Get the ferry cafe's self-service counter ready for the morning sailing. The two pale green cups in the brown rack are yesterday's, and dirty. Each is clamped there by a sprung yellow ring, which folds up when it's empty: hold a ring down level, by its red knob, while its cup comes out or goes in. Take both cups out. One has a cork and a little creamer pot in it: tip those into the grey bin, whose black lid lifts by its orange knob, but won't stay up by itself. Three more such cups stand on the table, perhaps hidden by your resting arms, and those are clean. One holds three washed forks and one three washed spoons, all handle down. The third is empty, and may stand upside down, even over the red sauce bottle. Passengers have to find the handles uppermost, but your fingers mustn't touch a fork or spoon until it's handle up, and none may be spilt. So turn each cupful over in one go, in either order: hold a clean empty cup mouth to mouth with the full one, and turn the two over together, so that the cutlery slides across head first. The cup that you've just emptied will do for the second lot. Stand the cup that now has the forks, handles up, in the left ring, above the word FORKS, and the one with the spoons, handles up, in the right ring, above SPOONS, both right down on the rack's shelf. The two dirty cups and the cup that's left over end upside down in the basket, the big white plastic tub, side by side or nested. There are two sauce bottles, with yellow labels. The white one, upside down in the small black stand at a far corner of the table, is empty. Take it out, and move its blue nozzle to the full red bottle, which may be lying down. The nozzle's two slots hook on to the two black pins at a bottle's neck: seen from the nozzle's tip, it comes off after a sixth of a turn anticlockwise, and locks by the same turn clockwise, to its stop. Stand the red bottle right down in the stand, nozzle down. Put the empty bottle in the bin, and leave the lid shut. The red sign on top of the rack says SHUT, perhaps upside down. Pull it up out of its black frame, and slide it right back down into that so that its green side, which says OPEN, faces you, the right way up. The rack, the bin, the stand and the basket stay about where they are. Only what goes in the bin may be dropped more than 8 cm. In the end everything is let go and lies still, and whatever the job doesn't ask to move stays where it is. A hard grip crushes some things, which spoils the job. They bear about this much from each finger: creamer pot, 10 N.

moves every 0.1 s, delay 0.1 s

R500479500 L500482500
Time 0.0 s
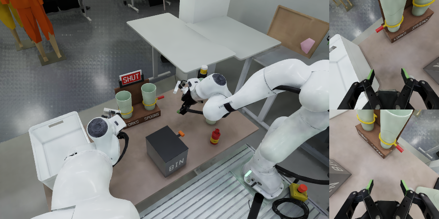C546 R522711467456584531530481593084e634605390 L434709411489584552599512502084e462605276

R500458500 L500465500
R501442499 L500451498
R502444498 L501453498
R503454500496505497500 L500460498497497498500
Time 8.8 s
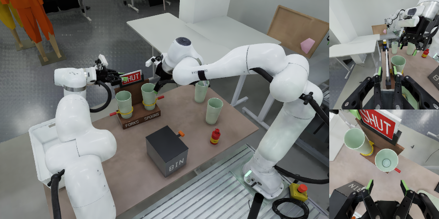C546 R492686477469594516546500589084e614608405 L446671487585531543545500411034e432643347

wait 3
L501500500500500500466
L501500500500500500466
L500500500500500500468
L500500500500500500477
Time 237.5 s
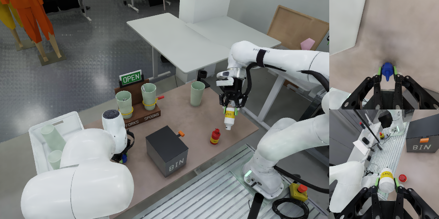C546 R582683426489571430426541554047e655610379 L446739396500600500546500589036e456607299

L500500500500500500527
L500500500500500500527
L500500500500500500520
L500500500500500500512
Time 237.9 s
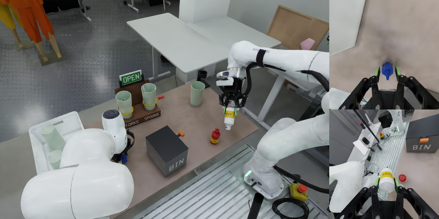C546 R582683426489571430426541554047e654610379 L446739396500600500546500589054e456607299

hold
hold
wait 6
L500484500
L500468500
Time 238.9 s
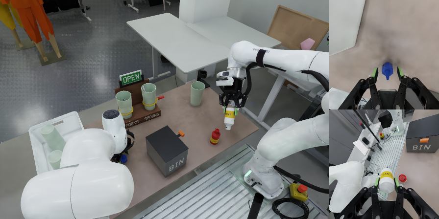C546 R582683426489571430426541554047e654610379 L446738397500600501546500589062e455606296

L500453499500503500500
L500451498499506500500
L505460499497513500500
L508466501496518501500
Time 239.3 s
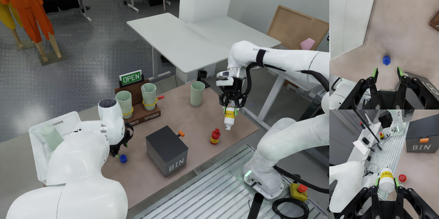C546 R582683426489571430426541554047e654610379 L447720397500600500553500585062e454605288

L515471503497518501500
L517471503497518500500
L521473503497519500500
L523476504496518500500
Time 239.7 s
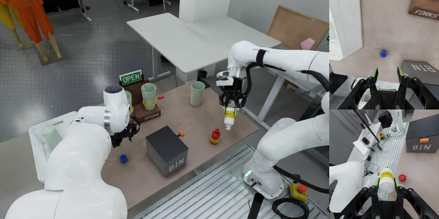C546 R582683426489571430426541554047e654610379 L454706398499600496577504564062e454605287

L527480505496518500500
L527482507496518500500
L527483507497518499500
L527484506497518499500
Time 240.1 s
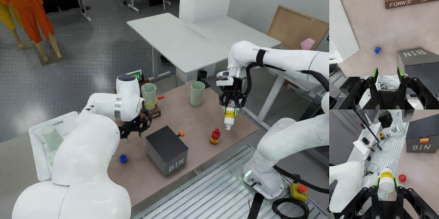C546 R582683426489571430426541554047e654610379 L465700401498600492590506543062e456605290

L528485507497518500500
L529485507496518501500
L530486508496518500500
L529487508496518500500
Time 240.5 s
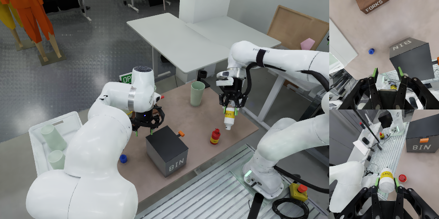C546 R582683426489571430426541554047e654610379 L479693404494599488599507513062e460606296

L528488508497518500500
L530489507497518500500
L530489508497518500500
L529490508496518500500
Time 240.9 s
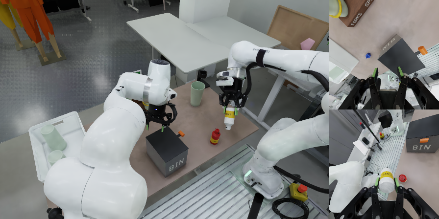C546 R582683426489571430426541554047e654610379 L491689407491599486599507488062e464607302

L530491509496518500500
L530492508497518500500
L531493508497518500500
L530494508497518500500
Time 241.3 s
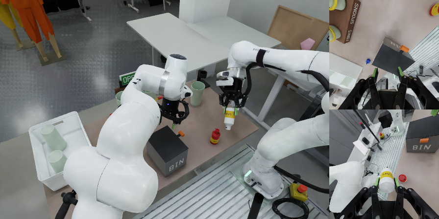C546 R582683426489571430426541554047e654610379 L506686410487598485590505457062e471611311

L530497509497518501500
L529499509497518501500
L516499505498510501500
L511504505498508500500
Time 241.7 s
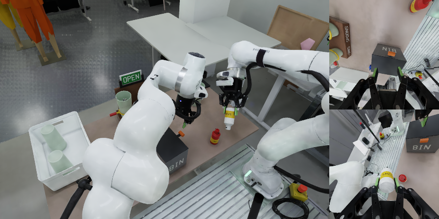C546 R582683426489571430426541554047e654610379 L518686413484597484579503439062e477614317

L511508503498511500500
L517511504498512500500
L510506503499506501500
L500504502500504500500
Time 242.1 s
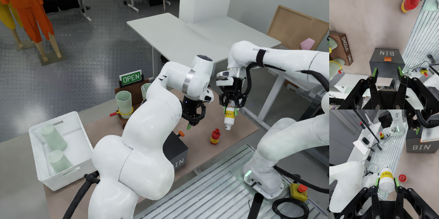C546 R582683426489571430426541554047e654610379 L524690414481597484569501428062e480616320

L496506500499506500500
L498510498499506500500
L499509499500505500500
L499506500500504500500
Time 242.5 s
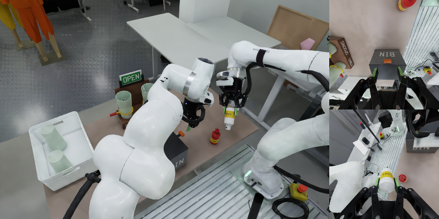C546 R582683426489571430426541554047e654610379 L524693414481597484564500423062e481617321

L498505499500504500500
L498505500499504500500
L499506500500504500500
L499503500
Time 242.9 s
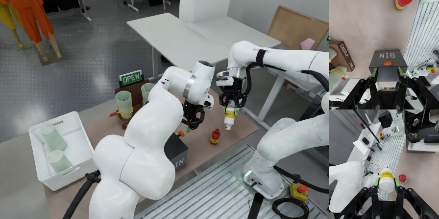C546 R582683426489571430426541554047e654610379 L524696414480597485559499419062e481617320

hold
L497498500
L497498500
hold
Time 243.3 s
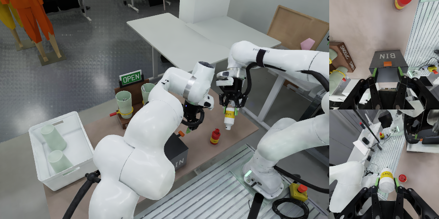C546 R582683426489571430426541554047e654610379 L524696414480597485558500419062e481617320

hold
hold
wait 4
L499509498499500501492
L498516497499500501492
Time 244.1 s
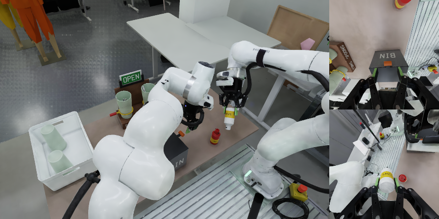C546 R582683426489571430426541554047e654610379 L523697414479597485558500418060e480617320

L498518498500500500494
L499513500
L498508498
L499507498
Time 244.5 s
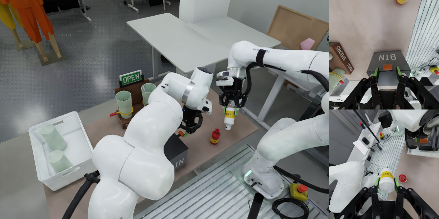C546 R582683426489571430426541554047e654610379 L522703413479597485558499418054e480616320

L499507499
L499507500
L498507500
L499507499
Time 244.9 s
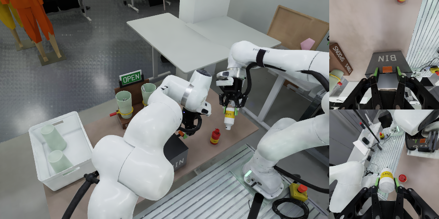C546 R582683426489571430426541554047e654610379 L522706412479597485558499418054e480616320

L499504499
L500501500
hold
hold
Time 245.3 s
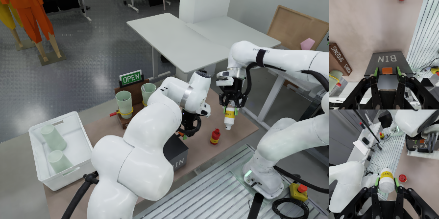C546 R582683426489571430426541554047e654610379 L522707412479597485558500418054e480616320

hold
L500500501500499500460
L500500501500500500460
L501500501500500500460
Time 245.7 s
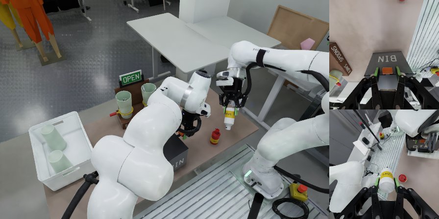C546 R582683426489571430426541554047e654610379 L522707412479597485558500418043e480616320

L501500501500500500460
L501501500500500500466
L500501500500500500469
L500501500500500500469
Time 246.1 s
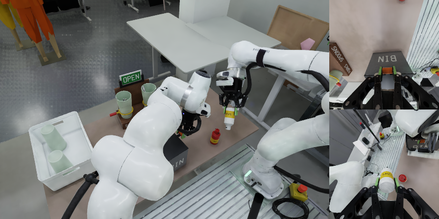C546 R582683426489571430426541554047e654610379 L522707412479597485558500418031e479616319

L500501500500500500469
L500501500
L500501500
L500501500
L500501500
L500501500
L500501500
L500501500
L500501500
L500490500505500494490
L500479500509500488490
L499470499512500483490
L496470496511500484490
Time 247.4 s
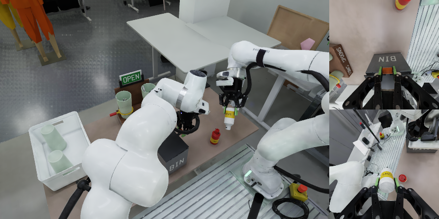C546 R582683426489571430426541554047e654610379 L522702413490599493558500419032e475612313

L495475495511500485490
L494475495511500485490
L492475493511500485490
L491475493511500485490
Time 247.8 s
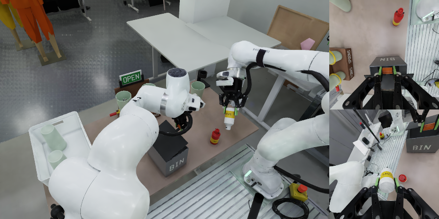C546 R582683426489571430426541554047e654610379 L520691411512599509558500419031e465606296

L489475491511500485490
L488476491511501485490
L487477490511501485490
L486478489511501485490
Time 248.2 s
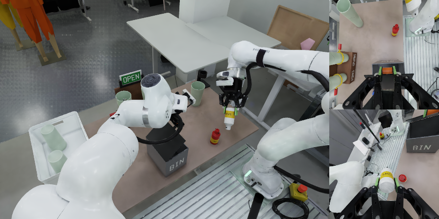C546 R582683426489571430426541554047e654610379 L515680408536590526558500419031e453606279

L485479488511500485490
L484480488511500485490
L483482487511500484490
L483483486511501484490
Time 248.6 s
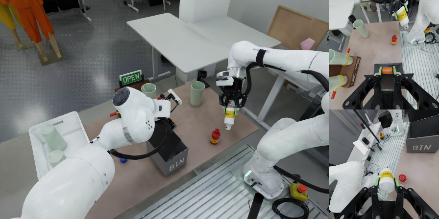C546 R582683426489571430426541554047e654610379 L510674404552577537558500419031e444609267

L484486487510501486490
L488490489508501489490
L491492492506500492490e484512485
L494494494504500494490e490509489
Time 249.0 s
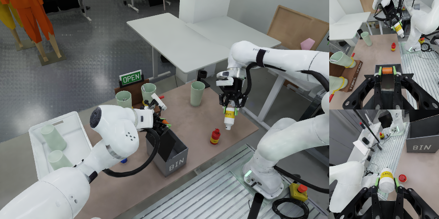C546 R582683426489571430426541554047e654610379 L503669399565560547558500419031e431615257

L495495495504500495490
L495495495504500495490
L494495495504500495490
L494495495503500496490
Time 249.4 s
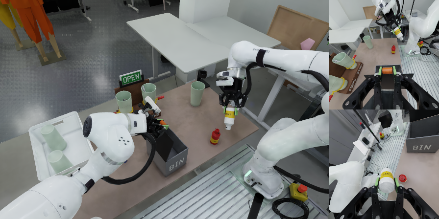C546 R582683426489571430426541554047e654610379 L501668398569554549558500419031e427618254

L495495495503501496490
L495495495503501496490
L497496497502500497490
L500497498
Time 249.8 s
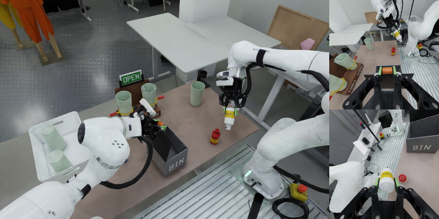C546 R582683426489571430426541554047e654610379 L499667396571549551558500419031e423621252

L501497499
L501497499
L501497499
L501497499
L501497499
L501497499
L501497499
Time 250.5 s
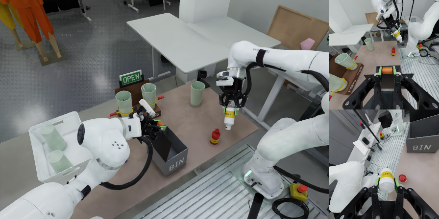C546 R582683426489571430426541554047e654610379 L499667396571548551559500419031e423622252

L501497499
L501497499
L501497499
L501497500
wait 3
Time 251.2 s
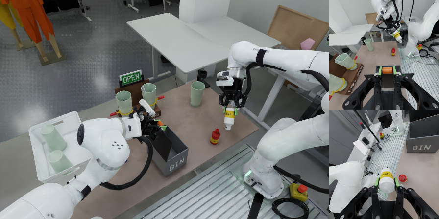C546 R582683426489571430426541554046e654610379 L499666396571548551558500419031e423622251

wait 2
R487498496
R473497493
R464496491
R465495492499499500490
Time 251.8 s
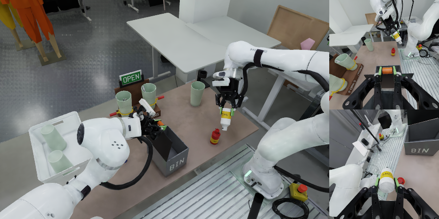C546 R573682424489571430426541553046e652609381 L499666396571548551558500419031e423622251

R468493493
R467493492
R467493492
R467493491
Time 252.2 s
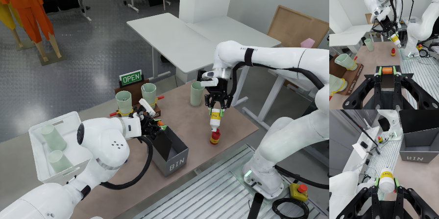C546 R560679420490571430426541552046e647607385 L499666396572548551558500419031e423622251

R467493492500500499490
R467494491
R467496491
R467497491
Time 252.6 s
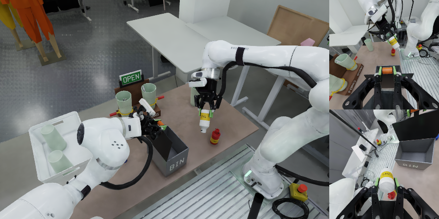C546 R546677417491571430426542552046e641606390 L499666396572548551558500419031e423622251

R467500491
R467502491
R468506491
R468508491
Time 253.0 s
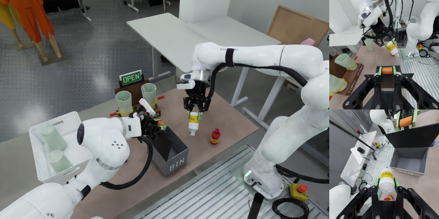C546 R533679413491571430426542552046e634605394 L499666396572548551558500419031e423622251

R469512491
R470514492
R472517493500501501490
R473518493
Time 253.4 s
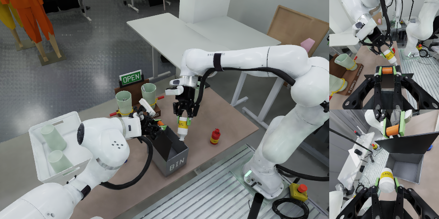C546 R522684409491571430426542552046e627605397 L499666396571548551558500419031e423622251

R484511496
R487510497
R487510497500501501490
R484514495
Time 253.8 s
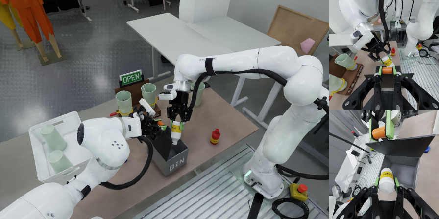C546 R514690407489571430426542553046e621606400 L499666396571548551558500419031e423622251

R489509497
R493504499
R494504499
R492507498
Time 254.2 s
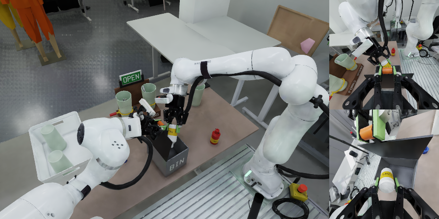C546 R511694406489571430426541553046e618607401 L499666396571548551558500419031e423622251

R492507498
R494504498
R495504498501501501490
R494505498
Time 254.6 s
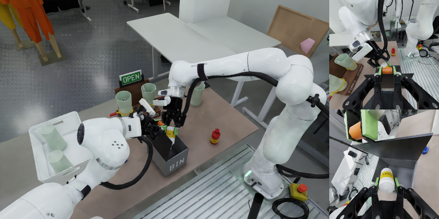C546 R508696406489571430426541554046e616607402 L499666396571548551558500419031e423622251

R495505498
R497502499
hold
hold
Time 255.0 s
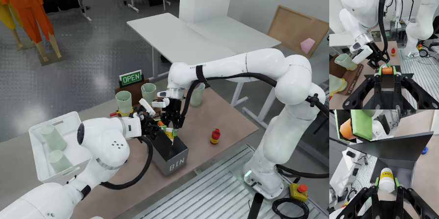C546 R507698405488571431426541554046e615607402 L499666396571548551558500419031e423622251

hold
hold
R500499500500500500537
R500499500500500500537
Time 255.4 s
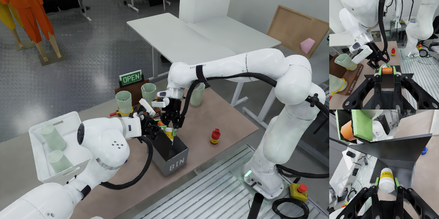C546 R507698405488571431426540554046e615607402 L499666396571548551558500419031e423622251

R501500500500500500537
R501500500500500500530
R501500500500500500522
R500500500500500500514
